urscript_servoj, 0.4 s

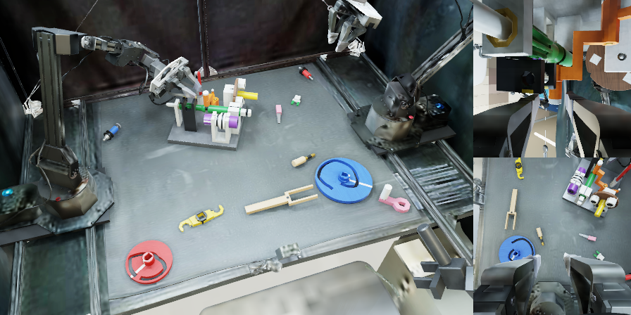R joints -8 -34 9 4 92 -7, 16 -237 350, -1 38 -93, 100 1 0, 28. L joints 55 25 12 -67 84 -54, 194 83 144, -67 -65 -36, 70 -71 -2, 26. Camera -712 228 864, 64 -19 -74, -29 -96 0
servoj([-0.1483, -0.6016, 0.1649, 0.0675, 1.6081, -0.1210]) # right
rq_move(135) # right
servoj([0.9589, 0.4330, 0.2087, -1.1683, 1.4728, -0.9447]) # left
rq_move(144) # left

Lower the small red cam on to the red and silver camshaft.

servoj([0.9400, 0.3141, 0.2083, -1.0575, 1.5543, -1.0078]) # left
rq_move(133) # left
